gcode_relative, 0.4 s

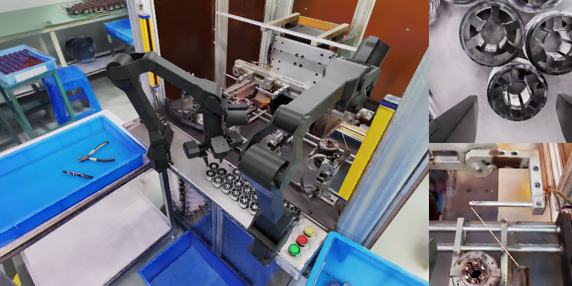R 355 -220 395, 76 2 -65, 2 -100 0, 86. L 113 75 165, -4 -8 -100, -91 40 0, 43. Camera -338 -377 785, 54 54 -65, 71 -71 0

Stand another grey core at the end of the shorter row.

T2 G91 G1 X0.2 Y0.1 Z-14.1 A0.0 B0.0 C0.0 S43.3
